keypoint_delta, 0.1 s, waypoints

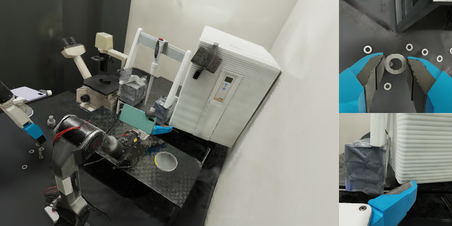R 97 569 786, 44 6 89, 90 -1 -44, 157. L -373 676 599, 37 91 19, 82 -22 -52, 31. Camera 782, 15 54 83, 96 -27 0

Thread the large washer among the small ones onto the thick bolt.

R500499500500501500500500500 L472498526499492538513488520
